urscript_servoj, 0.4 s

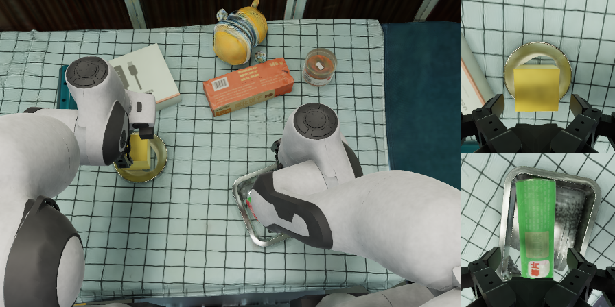R joints 12 -15 6 -169 3 154 33, 314 -153 106, 1 -1 -100, -88 -47 0, 85. L joints -2 -1 -4 -153 -1 153 40, 415 211 102, 0 0 -100, -100 -1 0, 85. Camera 20 -5 1107, 34 -1 -94, -4 -100 0
servoj([0.2043, -0.2663, 0.1120, -2.9532, 0.0483, 2.6908, 0.5701]) # right
rq_move(0) # right
servoj([-0.0293, -0.0118, -0.0649, -2.6739, -0.0115, 2.6616, 0.6977]) # left
rq_move(0) # left

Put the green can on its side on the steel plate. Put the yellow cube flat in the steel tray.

servoj([0.2130, -0.2227, 0.1037, -2.9462, 0.0619, 2.7206, 0.5326]) # right
servoj([-0.0349, 0.0162, -0.0709, -2.6588, 0.0052, 2.6721, 0.6605]) # left
